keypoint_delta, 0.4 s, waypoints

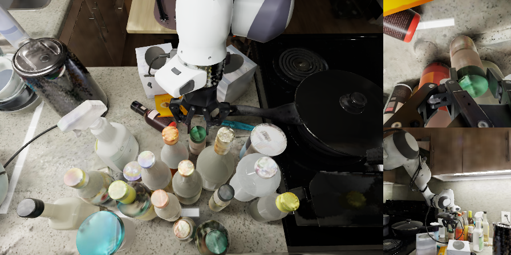R 17 482 234, -1 97 -23, 99 -2 -10, 43. Camera 592, 0 90 45, 100 0 0

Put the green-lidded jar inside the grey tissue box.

R500501503535497490456499498
